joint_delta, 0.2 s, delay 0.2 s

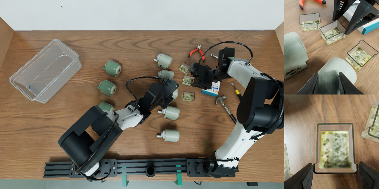R joints -9 122 79 -42 -31 -79, 413 -230 37, 18 50 -85, 95 -32 1, 53. L joints -45 108 47 29 5 2, 338 -91 89, 57 -64 -52, -75 -66 0, 24. Camera 57 31 795, 35 1 -94, 0 -100 -1

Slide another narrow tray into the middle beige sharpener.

R496443541491485498514 L500516486485500500501
